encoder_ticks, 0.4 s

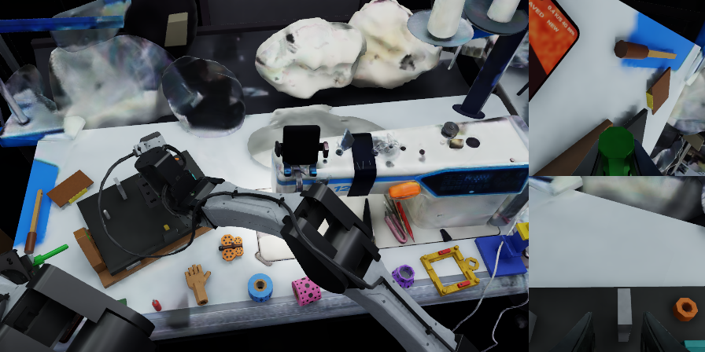R joints 51 145 116 -2 20 13, 476 273 75, 77 39 -50, 45 -89 -1, 31. L joints 60 96 55 -17 35 -61, 281 492 85, 72 8 -69, 64 31 70, 17. Camera -95 109 820, 58 -7 -81, -13 -99 0
2623,3699,3362,2021,2276,2193,31,2727,3145,2676,1859,2452,1351,17

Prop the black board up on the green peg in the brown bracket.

2614,3736,3412,2004,2271,2190,30,2727,3145,2676,1859,2452,1351,0
